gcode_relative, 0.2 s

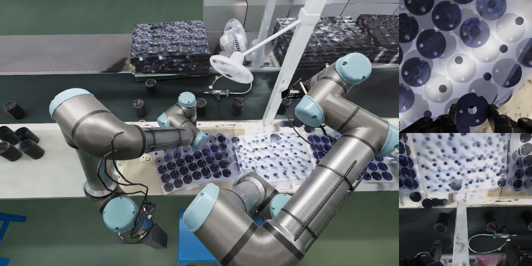R 368 -366 425, 48 0 -88, 3 100 1, 88. L 440 57 44, 0 0 -100, 60 80 -1, 45. Camera -178 16 1039, 54 -1 -84, -2 -100 0

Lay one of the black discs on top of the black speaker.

T2 G91 G1 X18.3 Y23.2 Z35.9 A0.0 B0.0 C0.0 S4.4
